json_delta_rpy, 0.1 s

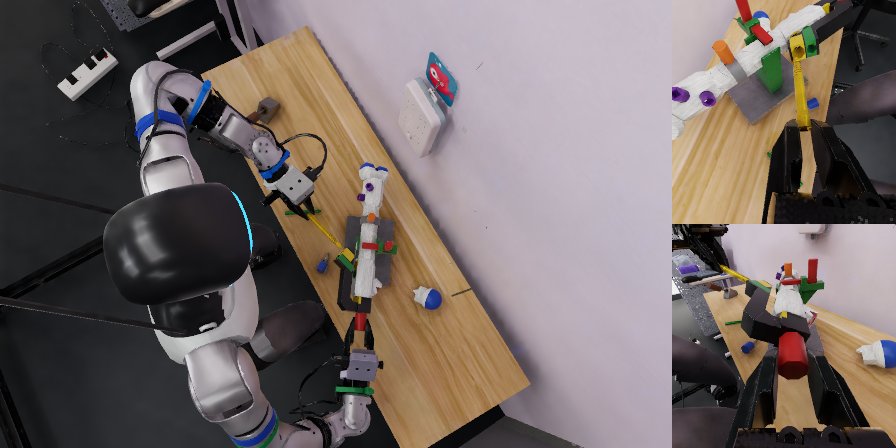R 214 -109 104, 37 92 -15, 92 -39 -7, 22. L 180 122 151, 33 -65 -69, -90 -45 -1, 11. Camera 148 -161 1067, 8 26 -96, 95 -30 0

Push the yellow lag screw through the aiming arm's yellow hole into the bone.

{"right": {"grip": 0.00}, "left": {"position": {"x": 0.0, "y": -1.9, "z": 0.7}, "rotation": {"roll": 0.2, "pitch": 0.2, "yaw": 0.0}, "grip": 0.00}}
